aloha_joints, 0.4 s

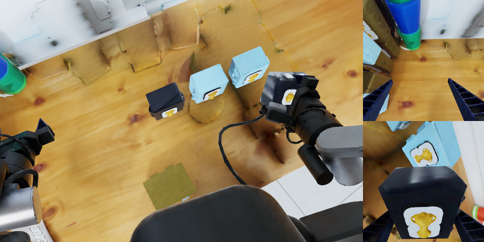R joints -23 -92 74 -132 20 51 -46, 313 -369 100, 69 -2 -72, 66 -39 64, 89. L joints -5 24 9 -136 18 89 74, 409 308 199, 71 6 -70, 8 -100 0, 103. Camera 167 -16 1016, 17 -6 -98, -31 -95 0
[-0.082, 0.420, 0.162, -2.379, 0.306, 1.545, 1.286, 1.00, -0.395, -1.604, 1.292, -2.302, 0.345, 0.898, -0.796, 0.86]

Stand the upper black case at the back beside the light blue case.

[-0.082, 0.420, 0.162, -2.379, 0.306, 1.545, 1.286, 1.00, -0.091, -1.567, 1.060, -2.039, 0.958, 0.788, 0.143, 0.65]
